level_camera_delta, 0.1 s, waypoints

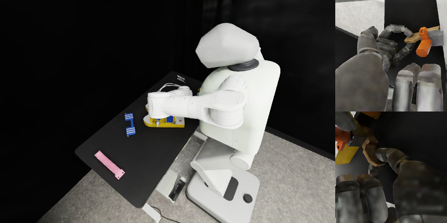R 194 914 803, -85 52 -2, 3 9 100, 3, tips -38 -90 190, -39 -101 192, -24 -79 96, -4 -83 91, 16 -88 80. L 178 836 783, 27 93 -25, -21 31 93, 93, tips -57 44 199, -59 153 198, -25 76 100, -5 79 94, 14 83 85. Camera 935, 0 74 67, 100 0 0

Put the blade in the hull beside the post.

R500500500501500500519t495508505i498494503r500500500l500500500 L500500500500501500502t500501500i500500500r500500500
